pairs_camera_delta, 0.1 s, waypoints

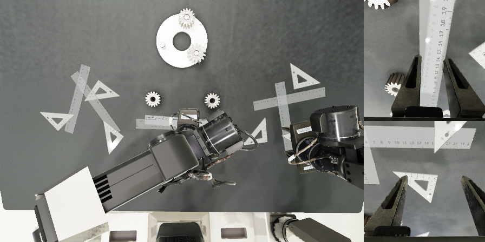R 282 51 514, 1 -14 99, 26 96 13, 67. L 21 12 507, 9 -26 96, 0 97 26, 27. Camera 563, -1 16 -99

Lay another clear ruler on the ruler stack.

R: position x=+73 y=+9 z=+10 rotation rx=+0.5 ry=+0.9 rz=-1.5 | L: position x=+13 y=+1 z=+5 rotation rx=+1.0 ry=+0.1 rz=+3.7 grip=-13
